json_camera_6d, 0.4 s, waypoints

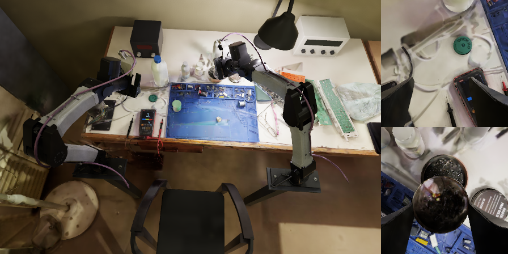R 157 -280 1099, -39 -33 86, 87 -45 21, 70. L -262 -177 994, 29 -31 90, 91 37 -17, 72. Camera 984, 1 -42 -91
{"right": {"position": [0.157, -0.280, 1.099], "rotation": [-0.318, -0.827, -0.463, 0.866, -0.452, 0.213], "gripper": 0.070}, "left": {"position": [-0.262, -0.177, 0.994], "rotation": [0.283, -0.876, -0.392, 0.913, 0.371, -0.171], "gripper": 0.072}}

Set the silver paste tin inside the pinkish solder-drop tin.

{"right": {"position": [0.141, -0.302, 1.136], "rotation": [-0.303, -0.816, -0.492, 0.867, -0.450, 0.214], "gripper": 0.058}, "left": {"position": [-0.262, -0.177, 0.994], "rotation": [0.287, -0.875, -0.390, 0.910, 0.376, -0.174], "gripper": 0.071}}
